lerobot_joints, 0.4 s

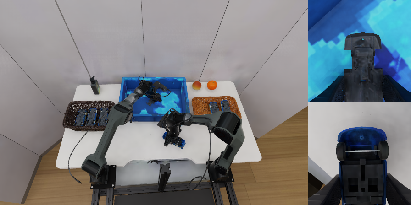R joints 52 102 -54 -4 53 3, 168 -89 81, -7 -8 -99, 81 -58 -1, 49. L joints -29 154 -131 -6 55 17, 502 6 17, 23 -22 -95, -69 -72 1, 44. Camera -192 35 1018, 55 -2 -84, -4 -100 0
{"right_j1.pos": 52.2, "right_j2.pos": 101.7, "right_j3.pos": -54.4, "right_j4.pos": -4.0, "right_j5.pos": 53.3, "right_j6.pos": 3.0, "right_grip.pos": 50, "left_j1.pos": -28.7, "left_j2.pos": 154.0, "left_j3.pos": -131.0, "left_j4.pos": -6.2, "left_j5.pos": 54.7, "left_j6.pos": 17.2, "left_grip.pos": 44}

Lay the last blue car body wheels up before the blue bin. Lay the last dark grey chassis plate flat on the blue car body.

{"right_j1.pos": 62.2, "right_j2.pos": 120.6, "right_j3.pos": -78.3, "right_j4.pos": -4.4, "right_j5.pos": 60.3, "right_j6.pos": 1.9, "right_grip.pos": 39, "left_j1.pos": -28.7, "left_j2.pos": 154.0, "left_j3.pos": -131.0, "left_j4.pos": -6.2, "left_j5.pos": 54.7, "left_j6.pos": 17.2, "left_grip.pos": 36}
